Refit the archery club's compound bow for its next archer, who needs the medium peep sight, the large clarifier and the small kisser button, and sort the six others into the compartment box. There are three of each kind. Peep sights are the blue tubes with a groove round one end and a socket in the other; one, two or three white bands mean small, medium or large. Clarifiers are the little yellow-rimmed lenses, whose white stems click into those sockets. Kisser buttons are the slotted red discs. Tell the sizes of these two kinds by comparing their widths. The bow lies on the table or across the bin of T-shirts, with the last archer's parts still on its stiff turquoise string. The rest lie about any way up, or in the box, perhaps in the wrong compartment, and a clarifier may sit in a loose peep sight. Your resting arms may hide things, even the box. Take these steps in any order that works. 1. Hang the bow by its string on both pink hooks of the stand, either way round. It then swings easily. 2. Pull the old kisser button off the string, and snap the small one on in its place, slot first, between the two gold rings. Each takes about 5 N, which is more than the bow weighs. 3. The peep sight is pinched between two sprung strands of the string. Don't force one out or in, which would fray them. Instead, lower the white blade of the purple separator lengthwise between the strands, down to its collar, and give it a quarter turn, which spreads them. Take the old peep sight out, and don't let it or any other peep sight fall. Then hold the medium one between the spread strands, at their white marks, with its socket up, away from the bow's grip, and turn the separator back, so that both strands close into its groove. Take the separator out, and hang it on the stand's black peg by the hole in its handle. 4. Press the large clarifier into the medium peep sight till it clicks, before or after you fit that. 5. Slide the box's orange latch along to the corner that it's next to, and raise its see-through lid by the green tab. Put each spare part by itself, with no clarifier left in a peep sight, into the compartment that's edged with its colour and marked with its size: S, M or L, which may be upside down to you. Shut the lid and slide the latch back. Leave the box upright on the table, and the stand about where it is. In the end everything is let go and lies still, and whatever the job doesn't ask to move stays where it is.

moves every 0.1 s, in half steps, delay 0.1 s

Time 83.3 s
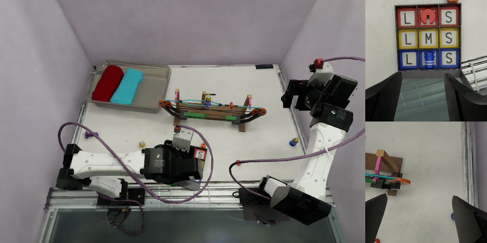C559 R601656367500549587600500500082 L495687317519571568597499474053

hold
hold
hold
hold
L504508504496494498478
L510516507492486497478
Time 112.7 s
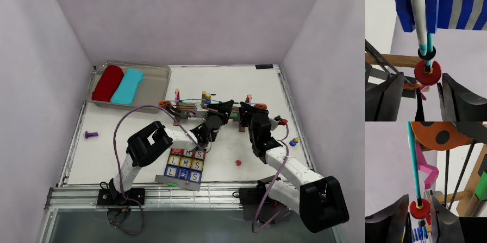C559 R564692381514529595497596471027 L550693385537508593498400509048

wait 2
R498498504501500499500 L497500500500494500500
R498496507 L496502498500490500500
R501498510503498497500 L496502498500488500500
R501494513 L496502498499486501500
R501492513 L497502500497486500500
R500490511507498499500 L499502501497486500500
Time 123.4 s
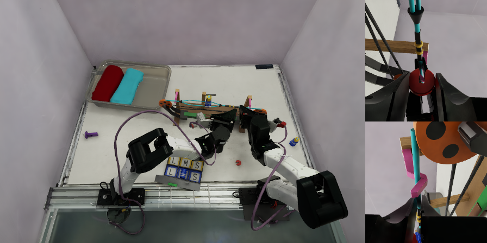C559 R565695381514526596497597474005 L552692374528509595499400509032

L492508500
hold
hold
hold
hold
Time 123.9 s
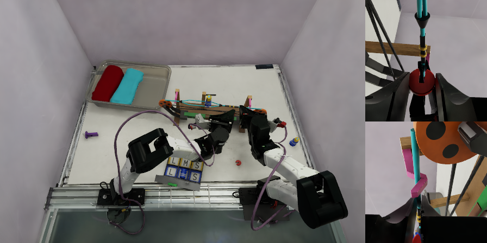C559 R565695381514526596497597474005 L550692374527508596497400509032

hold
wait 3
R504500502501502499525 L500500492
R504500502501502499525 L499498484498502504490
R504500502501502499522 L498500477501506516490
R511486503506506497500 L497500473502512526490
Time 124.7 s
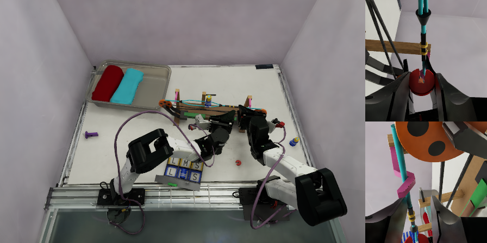C559 R563698381511529595497596471030 L551693372528509596498400510032

R513486496504508496500 L489506483505518541490
R512486492504508496500 L485518489506522554490
R510486488504508496500 L478532491510530570490
R508486485504508496500 L474544489511536580490
R508486485503508497500 L459552488513542588490
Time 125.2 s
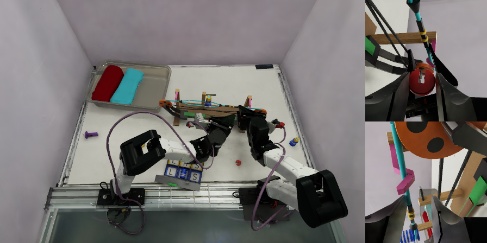C559 R563697380511529595497596471030 L548694367537513592524403504032

R508488485502508496500 L452552487514546593490
R509488478500508497500 L446556479517550593490
R511486474499510496500 L443558473519554591490
R514462471507512499500 L438562468520558590490
R517440474514514501500 L432566465520560590490
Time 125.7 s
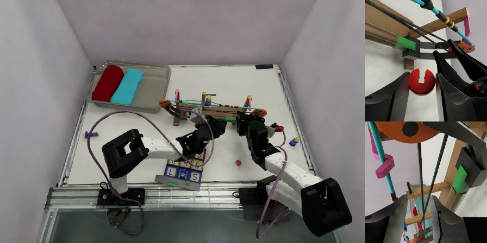C559 R561701373509536593501593463030 L538701363550526582565425484032

R518436487518514502500 L428564460522562586490
R517442501520514504500 L424562456523566582490
R523470498508512500500 L421564453523568579490
R527488488499510496500 L417564451525572575490
R535504470488508492500 L420560448524570568490
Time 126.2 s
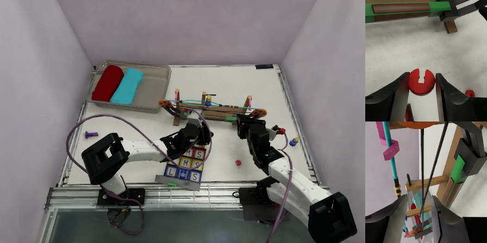C559 R561701369509538592504592461030 L524710355561541567579463451032

R540516458482506489500 L421556450523570560490
R541534441469500487500 L433548453520564552490
R540552431458496484500 L440544458518558543490
R536566418442490488500 L452538465513548535490
R529568411432486491500 L459534470510540529490
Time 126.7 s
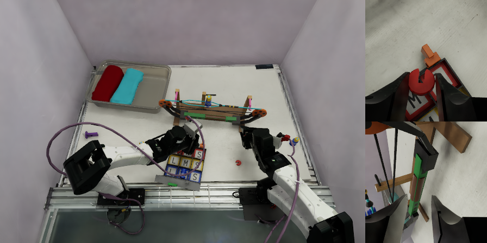C559 R566712356509559580511579440030 L510717346568552551564491424032

R518550416428484501500 L468526480508528520490
R506530421430484510500 L474522486505522514490
R493508430434486520500 L482518492501514510490
R486496434438488527500 L489514497498510507490
R480478443443492533500 L494512500498506504490
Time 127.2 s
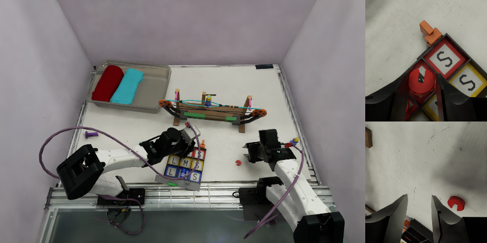C559 R568725337498593538512538408030 L506719344569556546556499417032

R478466450447496537500 L494510500498504504490
R479456462456500538500 L496508501
R481450474465504535500 L496508501
R488450490478506529500 L496508501
R493452501485506522500 L499506501
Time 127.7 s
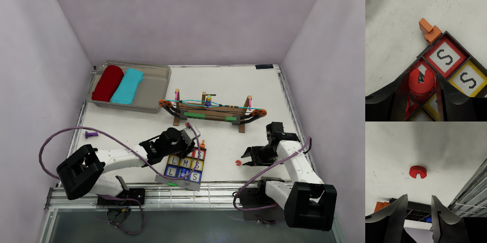C559 R564723326475597502505503400030 L505720344569556545555499416032

R501462513494506514500 L500506500
R505468520498506507500 L500506500
R509474524504504502500 L500504500
R512478527509504498500 L500504500
R514480528512502495500
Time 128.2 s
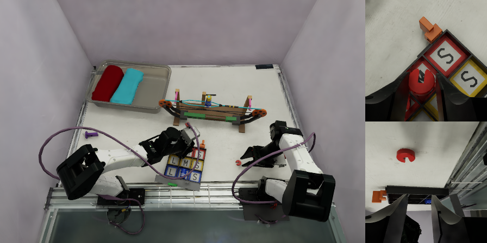C559 R562720324465594494502495400030 L505720343569557544554499416032

R514482528513502493500
R514484528512502492500
R516484529512502492500
R516486526512502492500
R513494518507502493500
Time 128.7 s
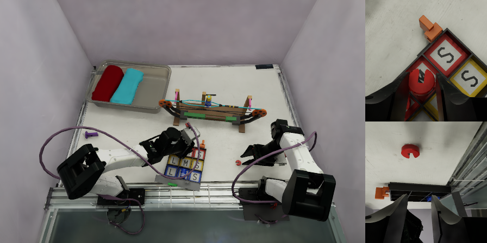C559 R563717327465594498502498400030 L505721343569557544554499416032

R510500507503500494500
R506502503
R506502503
hold
hold
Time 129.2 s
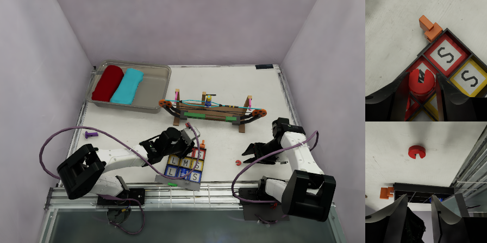C559 R564717327467595498501499400030 L505721343569557544554499416032

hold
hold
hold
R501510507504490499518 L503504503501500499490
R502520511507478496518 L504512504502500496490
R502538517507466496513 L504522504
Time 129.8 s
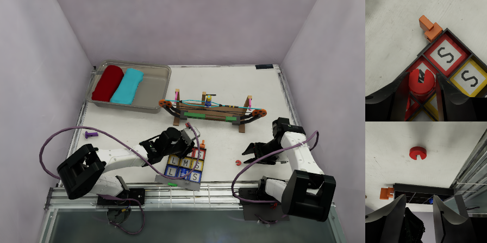C559 R565718328468595499504501400047 L505721343569558544554499416032

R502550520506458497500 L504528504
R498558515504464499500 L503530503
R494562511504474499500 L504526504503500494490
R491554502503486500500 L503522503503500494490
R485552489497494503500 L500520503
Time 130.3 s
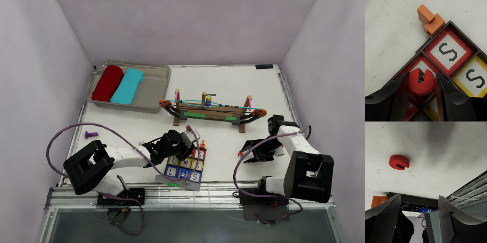C559 R565726333469595497521504402047 L505728343568559543554499416032

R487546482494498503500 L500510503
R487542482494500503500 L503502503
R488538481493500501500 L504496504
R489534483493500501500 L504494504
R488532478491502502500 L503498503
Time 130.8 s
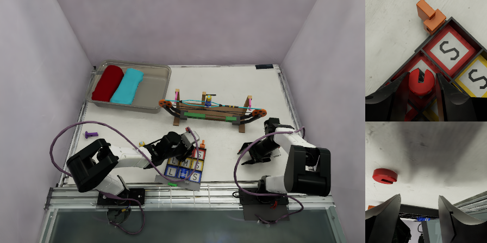C559 R564732332469595497524504403047 L505729343569558544554499416032

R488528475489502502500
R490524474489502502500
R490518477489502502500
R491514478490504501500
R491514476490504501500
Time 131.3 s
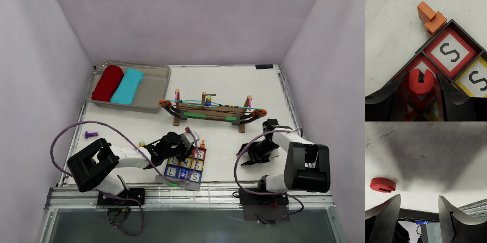C559 R564734332469595497524504403047 L505729344570556545554499416032

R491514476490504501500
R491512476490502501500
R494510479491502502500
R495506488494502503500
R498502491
